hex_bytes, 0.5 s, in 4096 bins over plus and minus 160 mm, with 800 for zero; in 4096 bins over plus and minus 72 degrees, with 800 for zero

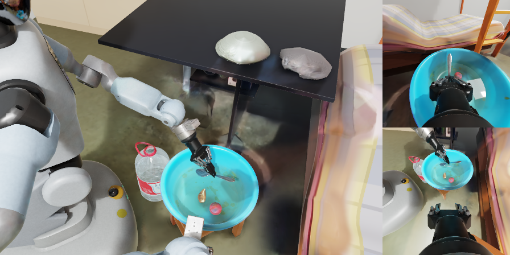R 20 875 338, 9 90 43, 98 1 -21, 60. L 99 958 657, 55 68 -48, -65 -2 -76, 8. Camera 1339, 1 72 69, 100 -1 0

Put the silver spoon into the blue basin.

8008008008008008006BA6697CAA467F77A4817FFF
